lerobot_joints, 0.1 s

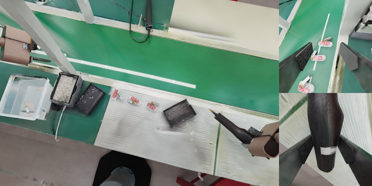R joints -3 31 -3 -83 89 84 -33, 409 -540 67, 0 0 -100, 84 -54 0, 51. L joints 25 65 -73 -46 -64 92 79, 601 457 84, 28 -56 -78, -96 -23 -18, 62. Camera 267 -85 881, 29 7 -96, 23 -97 0
{"right_j1.pos": -3.2, "right_j2.pos": 30.8, "right_j3.pos": -3.1, "right_j4.pos": -83.5, "right_j5.pos": 88.6, "right_j6.pos": 83.9, "right_j7.pos": -33.0, "right_grip.pos": 62, "left_j1.pos": 24.8, "left_j2.pos": 64.9, "left_j3.pos": -72.7, "left_j4.pos": -45.9, "left_j5.pos": -63.6, "left_j6.pos": 92.5, "left_j7.pos": 79.0, "left_grip.pos": 75}

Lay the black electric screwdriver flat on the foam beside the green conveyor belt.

{"right_j1.pos": -3.2, "right_j2.pos": 30.8, "right_j3.pos": -3.1, "right_j4.pos": -83.5, "right_j5.pos": 88.6, "right_j6.pos": 83.9, "right_j7.pos": -33.0, "right_grip.pos": 34, "left_j1.pos": 23.6, "left_j2.pos": 67.2, "left_j3.pos": -73.8, "left_j4.pos": -37.9, "left_j5.pos": -62.2, "left_j6.pos": 89.7, "left_j7.pos": 79.2, "left_grip.pos": 75}
